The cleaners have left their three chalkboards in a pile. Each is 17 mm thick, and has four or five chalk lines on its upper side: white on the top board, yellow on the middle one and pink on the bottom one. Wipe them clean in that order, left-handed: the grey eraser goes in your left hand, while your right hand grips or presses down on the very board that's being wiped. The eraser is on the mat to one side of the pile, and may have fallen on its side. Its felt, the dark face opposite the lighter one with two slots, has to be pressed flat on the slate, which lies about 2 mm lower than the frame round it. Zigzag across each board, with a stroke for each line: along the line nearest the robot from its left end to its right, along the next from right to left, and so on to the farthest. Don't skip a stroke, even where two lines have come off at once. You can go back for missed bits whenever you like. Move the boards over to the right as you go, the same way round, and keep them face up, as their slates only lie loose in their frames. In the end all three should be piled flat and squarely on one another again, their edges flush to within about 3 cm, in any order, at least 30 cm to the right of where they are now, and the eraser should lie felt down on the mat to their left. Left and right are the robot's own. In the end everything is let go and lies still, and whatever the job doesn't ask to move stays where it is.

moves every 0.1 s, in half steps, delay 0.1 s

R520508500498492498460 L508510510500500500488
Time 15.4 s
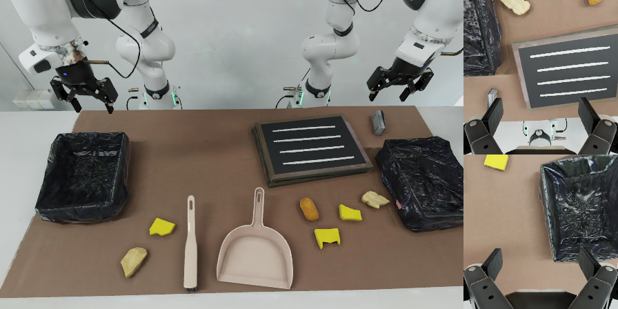C553 R404633386499600496400499505088e404585506 L609634398498600505400498500088e606586512

R539516499497486495460 L519520522500502500488
R565528497493476493460 L530534536500502500488
R586536497490470488460 L540542548
R579534502490472490460 L536534547
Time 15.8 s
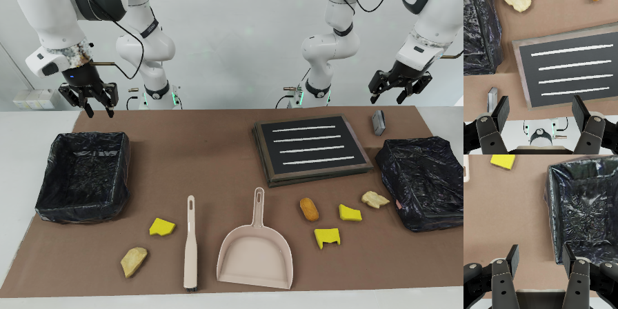C553 R409635385501600495400500498049e405585506 L611637400498600507400498500076e606586513

R580532508490472488460 L539536556494504499500
R583530513490470488472 L538538560492504499500
R589530516488468486487 L541544564492504499500
R593532516486466487500 L547548569492504499500
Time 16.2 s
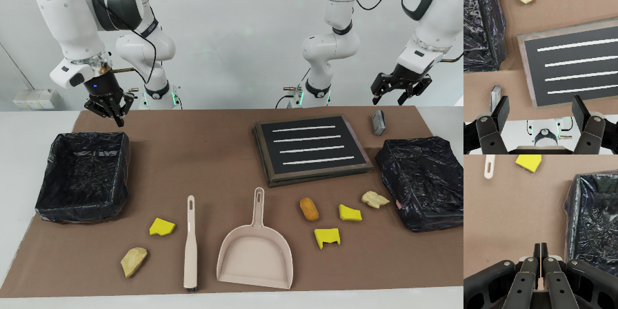C553 R421641383506600492402505483002e406585507 L616643405497600507400497501076e606585519

R595534517486466487500 L548550572494504497500
R592534518486466487500 L548552572494504497500
R592532518488466486500 L549552570494506497500
R592532518488466486500 L551552570492506497500
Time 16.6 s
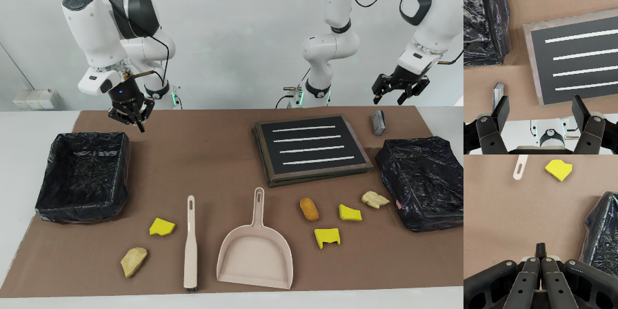C553 R435646383513599489406508466001e407585508 L623650414497600506400496501076e606585528

R591532516488466486500 L551552568493506495500
R591532514486466485500 L553552570493506495500
R591532512486466485500 L551550570493506495500
R592532510488468486500 L551550568493506495500
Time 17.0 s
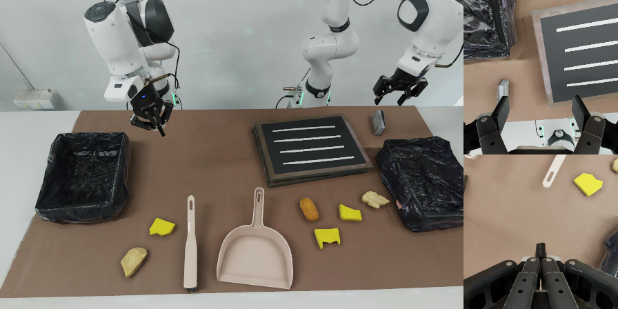C553 R450653383522597487416512448001e408585508 L631659423497600505400496504076e605585536

R592534508488468486500 L551550568493504495500
R595536505488466486500 L551550568493504495500
R593538500488466486500 L549550568495506495500
R594540498488466486500 L549550568495506495500
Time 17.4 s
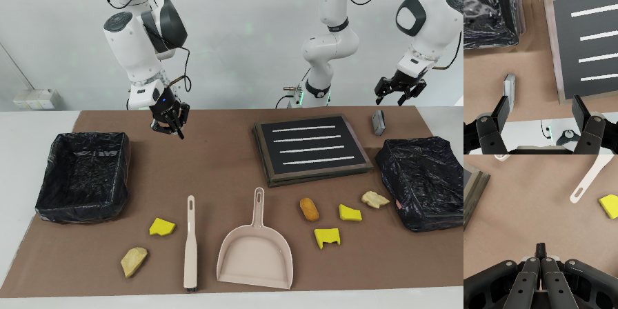C553 R462657384528595487425513435001e409585508 L637666430497600505400497504076e604586542

R596540497488466486500 L547548565493506495500
R596538499490468486500 L547548565493506495500
R596538499490468486500 L547548565493506495500
R596536497490466486500 L547548565493506495500
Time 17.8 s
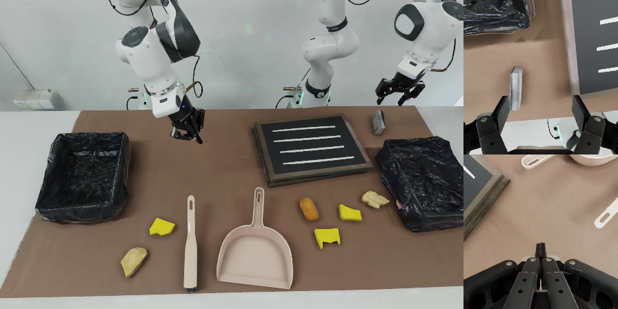C553 R477664385536592489440514421001e411586503 L645674440497600504400497506076e603588547

R596536495488466486500 L547548565493506495500
R599534493488466486500 L545548565493506495500
R601532492488468486500 L545548565493506495500
R601530490490468486500 L544546563493506495500
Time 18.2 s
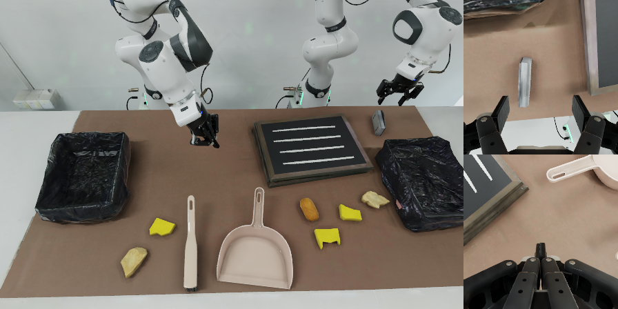C553 R488669385542590491453513413001e413587499 L651681447498600504400497507076e603589551

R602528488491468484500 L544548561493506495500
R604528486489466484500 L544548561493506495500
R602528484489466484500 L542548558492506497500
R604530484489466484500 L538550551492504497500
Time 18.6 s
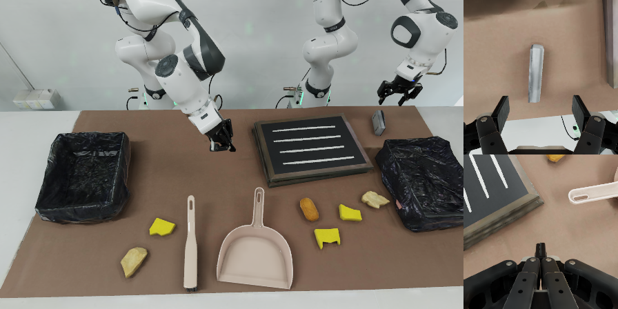C553 R503676386548587495472510405001e417590491 L659690456498600503400498509076e602590554

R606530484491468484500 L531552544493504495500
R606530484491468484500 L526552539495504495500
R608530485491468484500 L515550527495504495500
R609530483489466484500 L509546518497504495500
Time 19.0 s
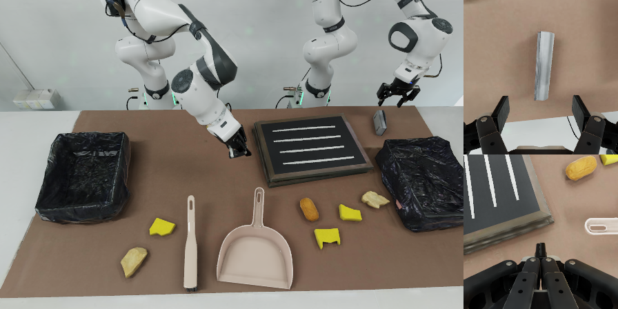C553 R514681386553585500487508401001e420594484 L663697461498600502400498509076e601590555

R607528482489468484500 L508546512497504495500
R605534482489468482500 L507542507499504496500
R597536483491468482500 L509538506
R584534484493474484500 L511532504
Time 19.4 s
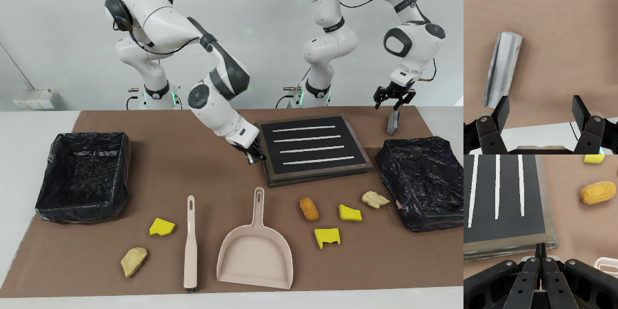C553 R529688386557582506507503400001e425601475 L662703463498600500400498510076e602590554

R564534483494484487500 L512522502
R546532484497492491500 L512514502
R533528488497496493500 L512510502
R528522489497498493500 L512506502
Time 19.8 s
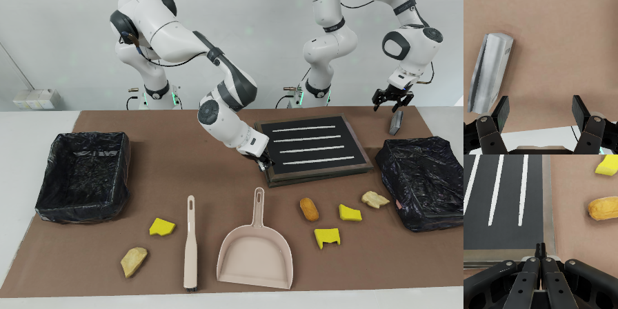C553 R535695385559580510514502401001e427606470 L662705463498600501401498510076e603590553

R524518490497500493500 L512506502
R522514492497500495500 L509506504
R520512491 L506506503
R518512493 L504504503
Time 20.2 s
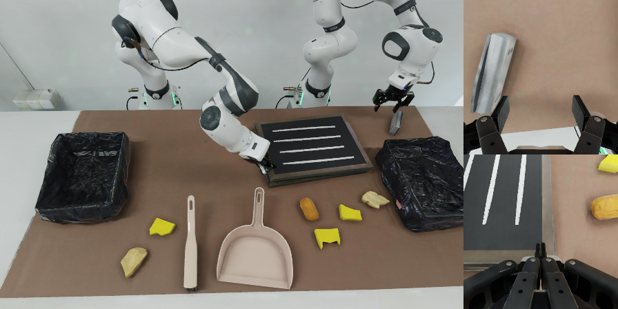C553 R536698385559580510514501401001e428608468 L664706463500600501401500511076e603590553

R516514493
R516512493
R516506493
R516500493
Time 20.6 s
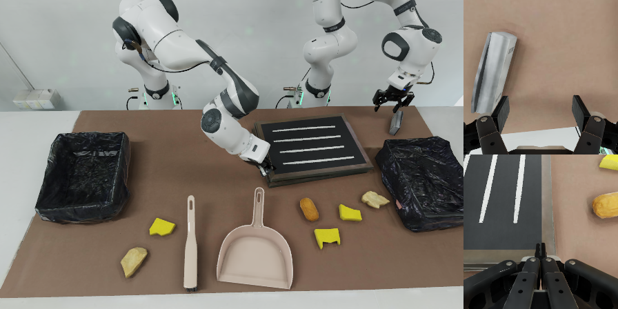C553 R536700385559580510515501401001e429609467 L664706463500600501401500511076e603590553

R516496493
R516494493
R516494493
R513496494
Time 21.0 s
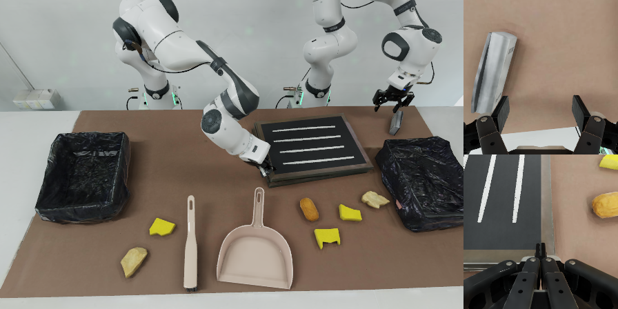C553 R537700384559580509515500401001e429610467 L664706463500600501401500511076e603590553

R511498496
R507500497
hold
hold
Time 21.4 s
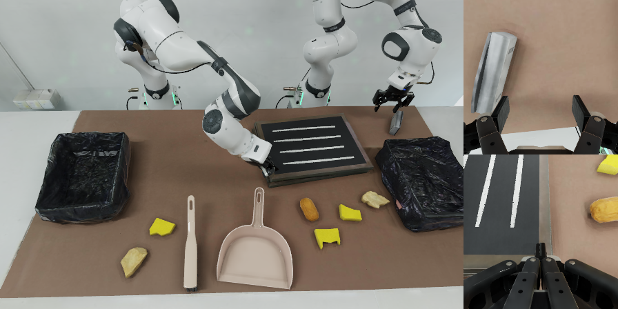C553 R538700384560579509515500401001e429610467 L664706463500600501401500511076e603590553

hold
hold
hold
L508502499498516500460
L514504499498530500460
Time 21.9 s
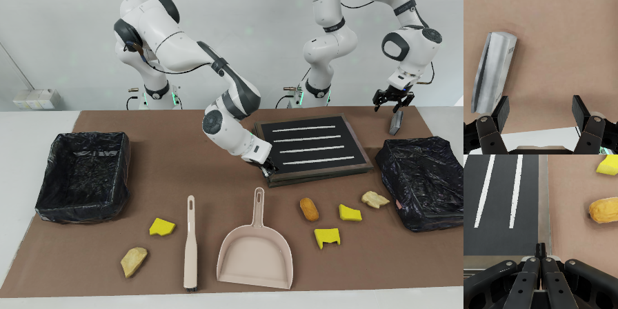C553 R538700384561579509514500401001e429610467 L664706463500600501401500512076e603590553

L521508498500542500460
L521510494500548500460
L522524488502542502460
L524536482502534502465
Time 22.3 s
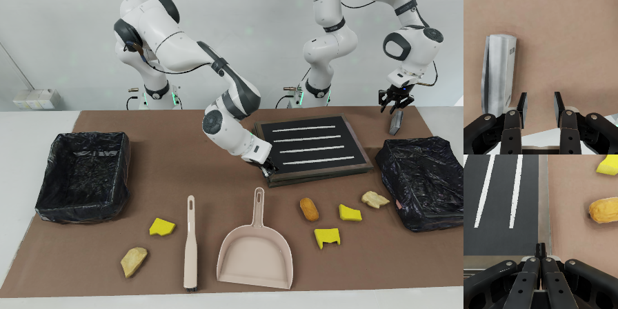C553 R538700384561579509514500401001e429610467 L667707464501600499405501532030e604589552

L530536477502520500476
L537534474504510501492
L537520474504506499500
L535510474
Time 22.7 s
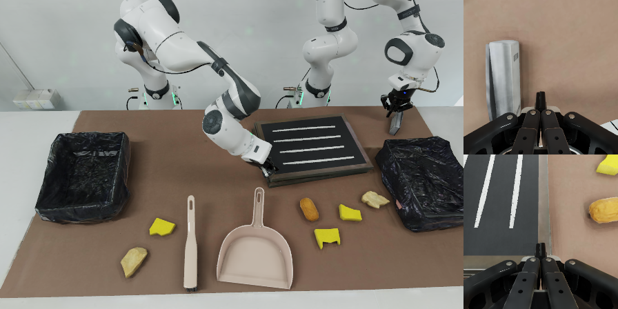C553 R538700384561579509514500401001e429610467 L671712463500600498409501541000e609588547

L531504473
L529500475
L527498474
L525498472
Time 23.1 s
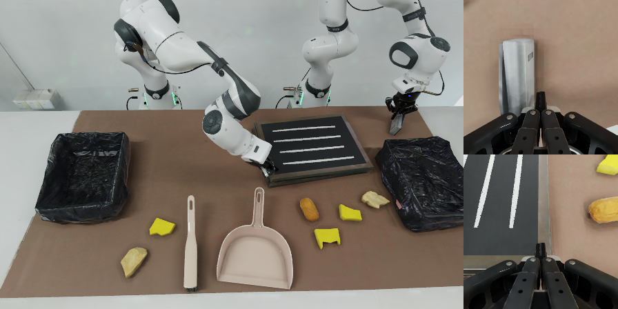C553 R538700384561579509514500401001e429610467 L677713461502600500410502543001e612586541

L523500472
L521500471
L513484474499498506540
L506466477499498506540
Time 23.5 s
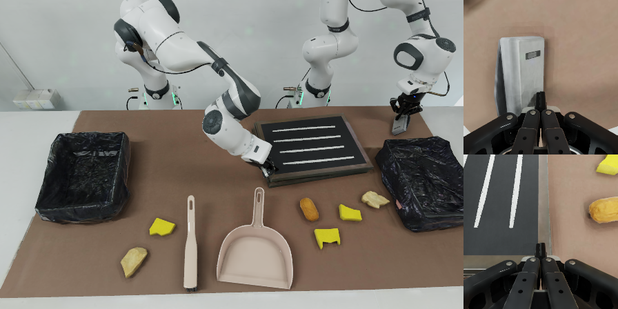C553 R538700384561579509514500401001e429610467 L681713460502600500410502543001e613586538

L517458483499498506540
L526456488501500506540
L524464492499500506540
L523482494499498506537
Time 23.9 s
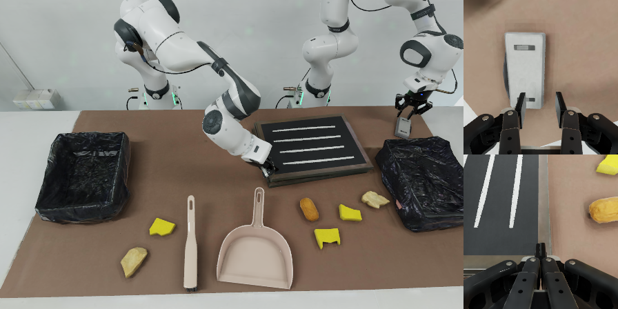C553 R538700384561579509514500401001e429610467 L685708459503600500410503543045e614586537

L519496493499498508524
L518506493501498508512
L518508491501500506500
L516510489
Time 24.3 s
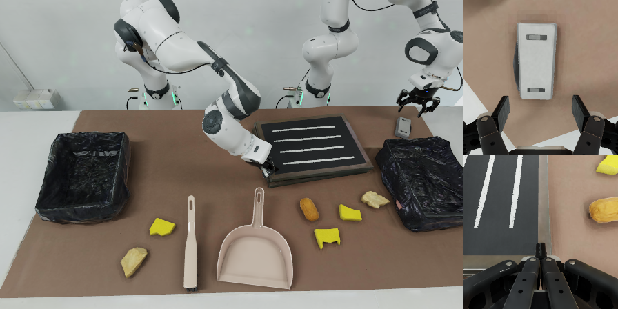C553 R538700384561579509514500401001e429610467 L690707460502600499410502543075e615586537

L509506483
L505508483
L503510480
L503514482
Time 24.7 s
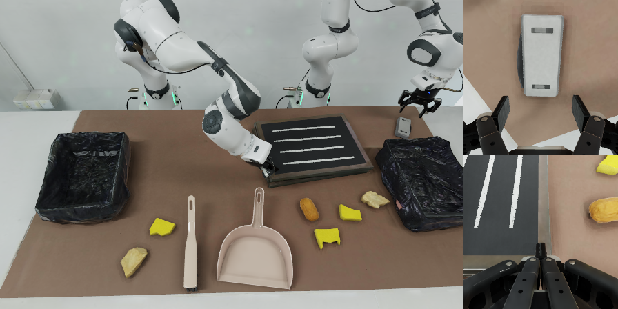C553 R538700384561579509514500401001e429610467 L692709461502600501410502543075e616586534

L503512482
L501508482
L498504479
L496500479
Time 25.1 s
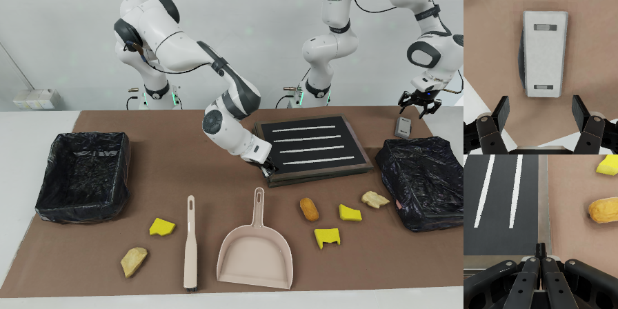C553 R538700384561579509514500401001e429610467 L693710461502600501410502543075e617585532

L496498479
L497500483
L497500491
hold
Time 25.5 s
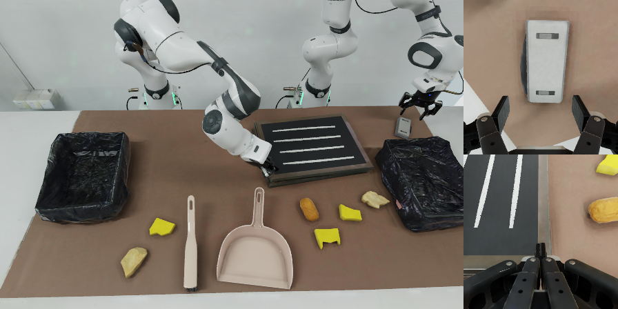C553 R538700384561579509514500401001e429610467 L693710458501600500410501543075e617585531

hold
hold
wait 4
L486506485
L475514469500502502500
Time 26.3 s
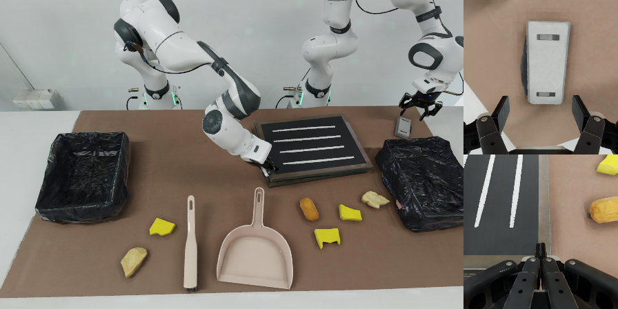C553 R538700384561579509514500401001e429610467 L693711458500600500409500542075e618585530

L467534460
L465554455502504500500
L477564468
L489566482
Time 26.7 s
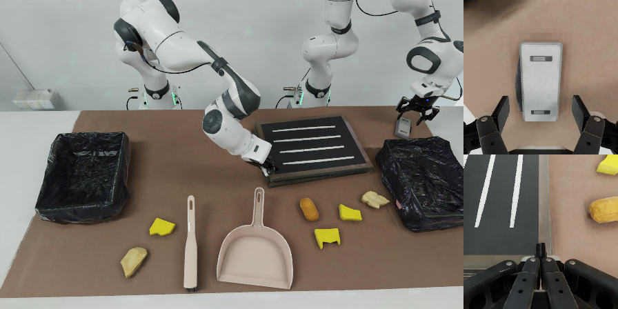C553 R538700384561579509514500401001e429610467 L688714453498600499410499544075e618585527

L497550493501500496492
L500530498501500496492
L500514500499500496492
L498506498
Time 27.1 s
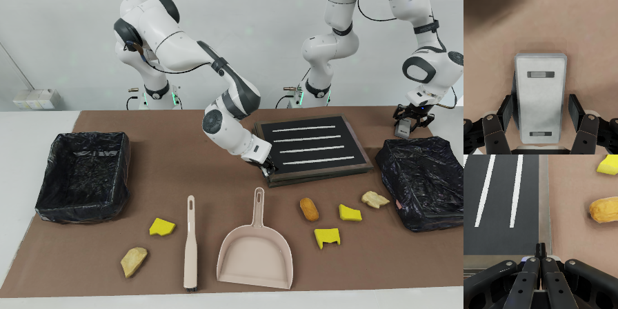C553 R538700384561579509514500401001e429610467 L687720452499600502410498544068e620586520

L496504497
L496504497
L496504499
L496504501
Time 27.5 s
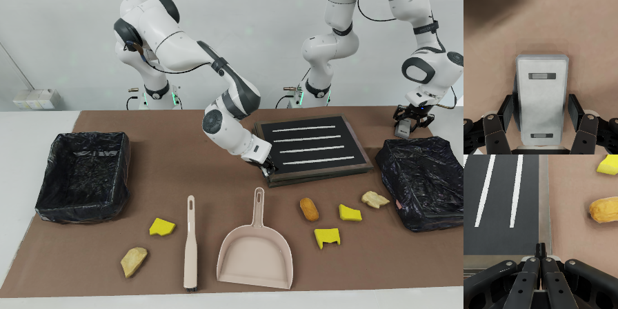C553 R538700384561579509514500401001e429610467 L687721451500600501410499544067e620586520

hold
hold
L502496502500498500491
L502496502500498500491
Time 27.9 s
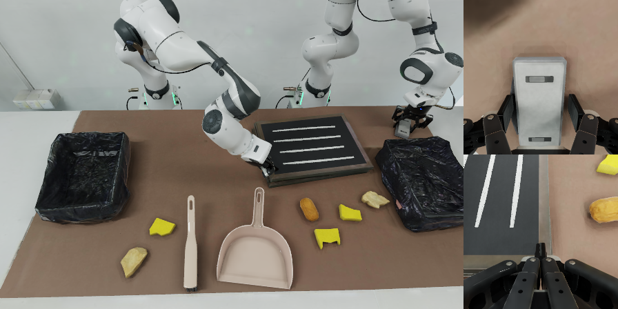C553 R538700384561579509514500401001e429610467 L687721451500600500410500545067e620586520

L502496502500498500491
hold
L498496500
L498496500
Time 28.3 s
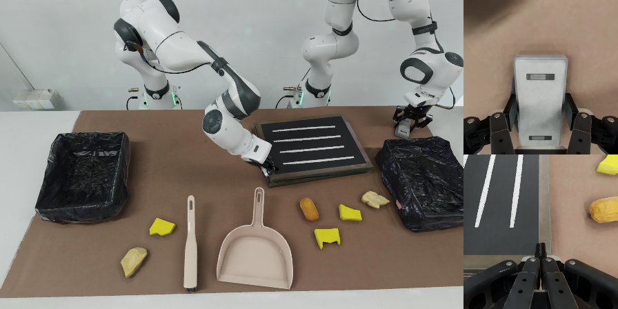C553 R538700384561579509514500401001e429610467 L687721452500600500410500544058e620586520

L498496500
hold
hold
hold
L500498502500502500460
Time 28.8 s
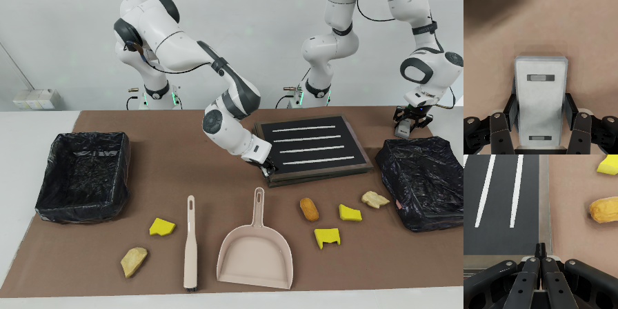C553 R538700384561579509514500401001e429610467 L687721451500600500410500544058e620586520

L500500502500502500460
L500500502502502500460
L499502504502500500460
L499502504502500500460
